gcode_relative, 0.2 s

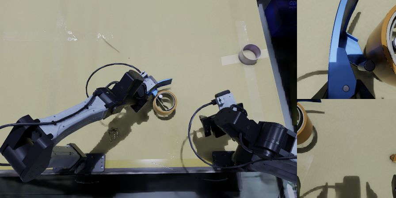R 147 -192 167, 60 22 -77, 35 -94 0, 97. L 250 52 80, 37 -43 -82, -77 -64 -1, 24. Camera -49 26 892, 33 1 -94, -1 -100 -2

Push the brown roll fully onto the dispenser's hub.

T1 G91 G1 X-0.5 Y-0.1 Z0.2 A0.0 B0.1 C-0.1 S98.2
T2 G91 G1 X5.5 Y15.4 Z0.4 A-0.1 B0.1 C8.3 S0.0
